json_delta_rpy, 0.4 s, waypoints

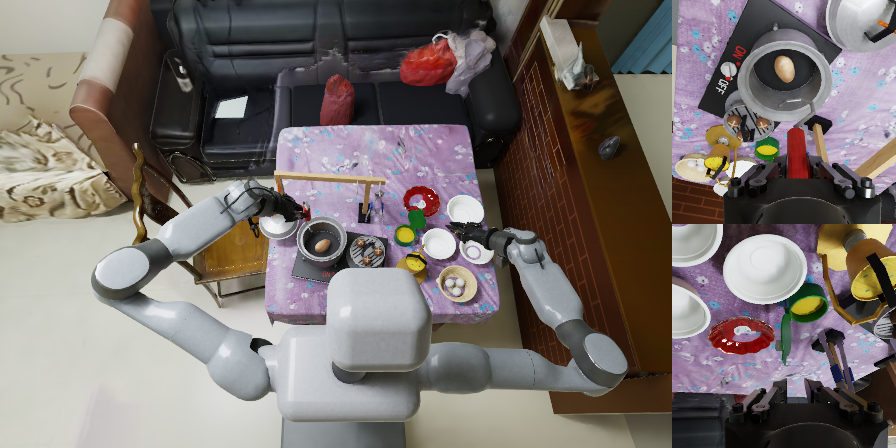R 518 -385 240, 62 49 -62, -53 84 13, 22. L 505 127 357, 26 -52 -82, 91 40 4, 22. Camera -101 24 1463, 46 0 -89, 0 -100 0

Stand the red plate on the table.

{"right": {"position": {"x": -0.1, "y": 0.0, "z": 0.0}, "rotation": {"roll": 0.0, "pitch": 0.1, "yaw": 0.0}, "grip": 0.24}, "left": {"position": {"x": 3.7, "y": 67.4, "z": 34.0}, "rotation": {"roll": -0.3, "pitch": -0.4, "yaw": -1.5}, "grip": 0.00}}
